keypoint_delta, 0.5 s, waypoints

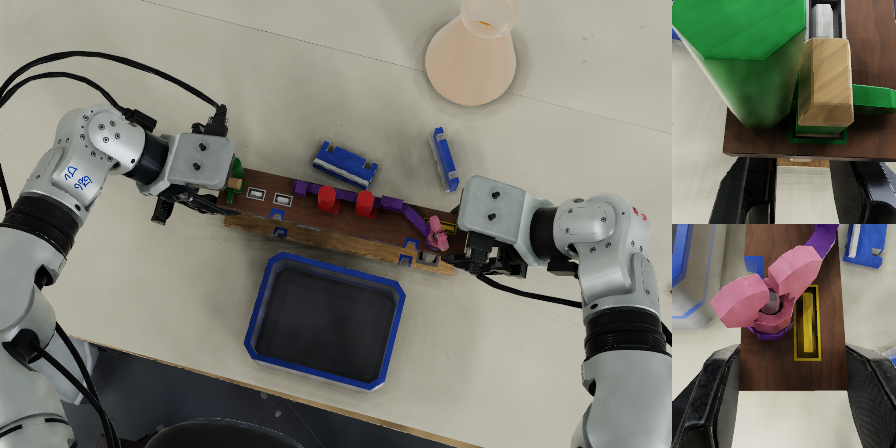R 121 838 208, -69 71 16, 22 0 97, 44. L -108 876 258, 68 71 -18, -22 -4 -97, 21. Camera 918, 0 97 25, 100 0 0

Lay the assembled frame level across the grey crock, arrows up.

R493463469516500577496491492 L494465478515500552506490511
